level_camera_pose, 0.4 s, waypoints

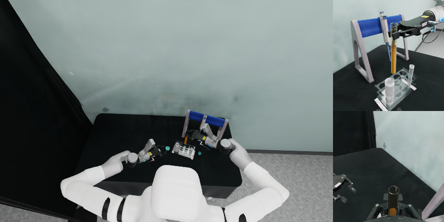R 156 963 587, -83 22 51, 52 1 85, 17. L -5 1065 516, 78 38 50, 54 0 -84, 33. Camera 1215, 1 78 63, 100 -1 0
R539741397417522551552501585017 L499766379578538550554500416033

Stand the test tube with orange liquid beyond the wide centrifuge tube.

R531741400413521544545500589000
